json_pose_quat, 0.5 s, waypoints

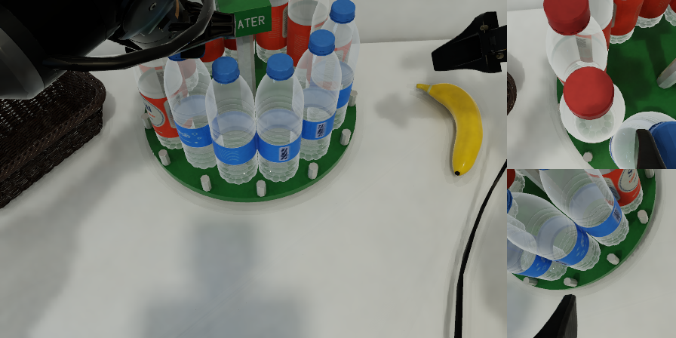R 349 -225 251, 43 52 -73, 43 -83 -34, 100. L 375 108 262, 60 0 -80, -3 -100 -2, 30. Camera -8 10 587, 54 3 -84, -1 -100 -4
{"right": {"position": [0.349, -0.225, 0.251], "rotation": [0.235, -0.917, -0.165, -0.278], "gripper": 0.100}, "left": {"position": [0.375, 0.108, 0.262], "rotation": [0.005, -0.949, 0.019, -0.314], "gripper": 0.030}}

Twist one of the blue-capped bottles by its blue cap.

{"right": {"rotation": [0.237, -0.915, -0.171, -0.276]}, "left": {"position": [0.375, 0.114, 0.275], "rotation": [0.032, -0.936, -0.083, -0.340], "gripper": 0.018}}
